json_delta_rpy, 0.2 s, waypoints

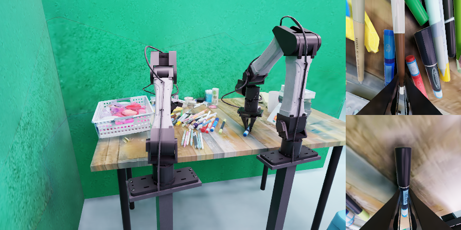R 248 -242 13, -2 1 -100, -74 -67 1, 15. L 476 85 16, 7 1 -100, -89 -46 -7, 12. Camera -524 371 421, 89 -29 -35, -31 -95 -1

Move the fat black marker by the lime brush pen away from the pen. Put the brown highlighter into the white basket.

{"right": {"position": {"x": -6.8, "y": -20.0, "z": 37.6}, "rotation": {"roll": -0.2, "pitch": -0.7, "yaw": 12.9}, "grip": 0.00}, "left": {"position": {"x": 3.2, "y": -2.5, "z": 42.9}, "rotation": {"roll": -0.1, "pitch": 0.4, "yaw": 0.2}, "grip": 0.00}}
